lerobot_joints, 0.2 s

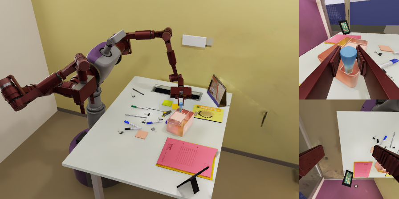R joints 118 25 -43 -113 137 116 -135, 182 -473 417, 0 1 -100, -1 100 1, 92. L joints 145 -79 -92 -81 -90 -74 -16, 579 117 143, 26 -94 -22, -96 -27 0, 27. Camera 918 -1470 1279, -29 77 -56, 94 35 0
{"right_j1.pos": 118.3, "right_j2.pos": 25.5, "right_j3.pos": -42.7, "right_j4.pos": -112.7, "right_j5.pos": 137.0, "right_j6.pos": 116.0, "right_j7.pos": -134.6, "right_grip.pos": 100, "left_j1.pos": 144.5, "left_j2.pos": -78.7, "left_j3.pos": -91.7, "left_j4.pos": -80.5, "left_j5.pos": -89.8, "left_j6.pos": -73.6, "left_j7.pos": -16.3, "left_grip.pos": 29}

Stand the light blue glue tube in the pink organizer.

{"right_j1.pos": 118.3, "right_j2.pos": 25.5, "right_j3.pos": -42.7, "right_j4.pos": -112.7, "right_j5.pos": 137.0, "right_j6.pos": 116.0, "right_j7.pos": -134.6, "right_grip.pos": 100, "left_j1.pos": 146.7, "left_j2.pos": -78.8, "left_j3.pos": -91.9, "left_j4.pos": -78.9, "left_j5.pos": -89.8, "left_j6.pos": -74.0, "left_j7.pos": -16.0, "left_grip.pos": 21}
